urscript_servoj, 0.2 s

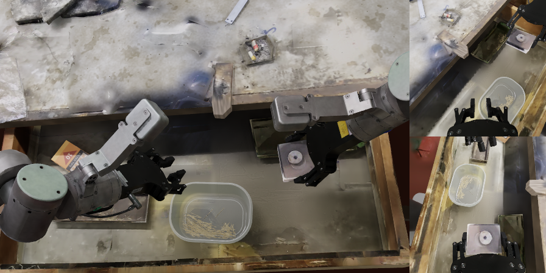R joints 81 42 -95 -92 42 23 53, 393 -30 140, -11 59 -80, 98 18 0, 65. L joints -97 85 111 -130 -80 40 -2, 365 181 161, 43 -46 -77, -73 -68 0, 23. Camera 145 1 845, 37 17 -91, 6 -99 -16
servoj([1.4114, 0.7281, -1.6586, -1.6123, 0.7343, 0.3982, 0.9283]) # right
rq_move(18) # right
servoj([-1.7002, 1.4833, 1.9455, -2.2637, -1.3982, 0.6914, -0.0357]) # left
rq_move(170) # left

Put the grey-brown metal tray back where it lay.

rq_move(168) # right
servoj([-1.6311, 1.5579, 1.9173, -2.2213, -1.1734, 0.6194, -0.2490]) # left
rq_move(169) # left
